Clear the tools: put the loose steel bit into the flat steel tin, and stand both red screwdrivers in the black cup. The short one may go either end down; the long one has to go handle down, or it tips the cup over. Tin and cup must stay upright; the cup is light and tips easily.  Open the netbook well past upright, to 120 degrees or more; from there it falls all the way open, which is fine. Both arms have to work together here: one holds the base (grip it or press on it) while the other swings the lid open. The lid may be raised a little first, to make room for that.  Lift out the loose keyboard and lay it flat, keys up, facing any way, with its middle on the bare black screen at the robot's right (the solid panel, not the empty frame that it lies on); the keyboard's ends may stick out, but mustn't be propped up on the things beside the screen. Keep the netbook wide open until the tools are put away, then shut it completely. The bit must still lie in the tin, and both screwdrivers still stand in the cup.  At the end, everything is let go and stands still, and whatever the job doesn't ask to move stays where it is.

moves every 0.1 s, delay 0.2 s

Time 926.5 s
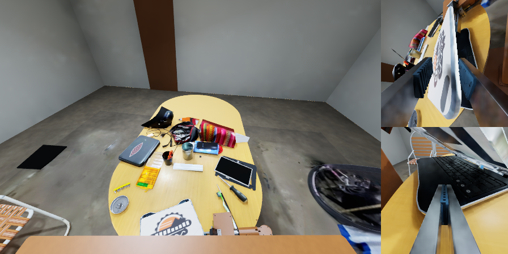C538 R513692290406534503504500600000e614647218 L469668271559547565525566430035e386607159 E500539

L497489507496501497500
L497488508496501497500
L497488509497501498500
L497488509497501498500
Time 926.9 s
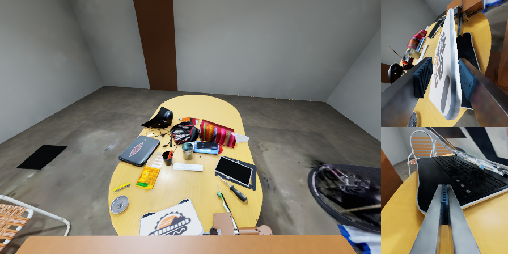C538 R513692290406534503504500600000e614647218 L468664273562548562527562426035e379610163 E500539

L498488509497501497500
L498492506498501498500
L498492507497501498490e484508516
L497491509496500497490
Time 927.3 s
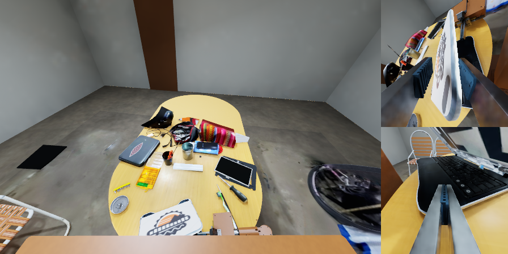C538 R513692290406534503504500600000e614647218 L467660277564549559527558423035e373614170 E500539

L497489510496501497495
L497490510495501498500e483512524
L496489511496501498500
L497489510497500497500
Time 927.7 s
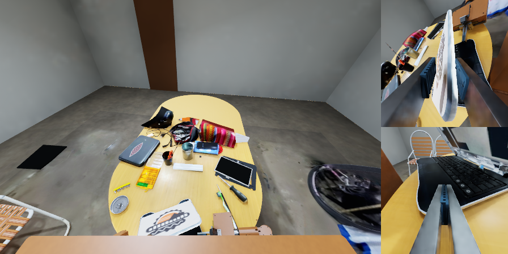C538 R513692290406534503504500600000e614647218 L466656280566551555529550418026e367618177 E500539

L497491510496500498500
L496492511496500498500e473509539
L496491513497500498500
L496493511496501499500
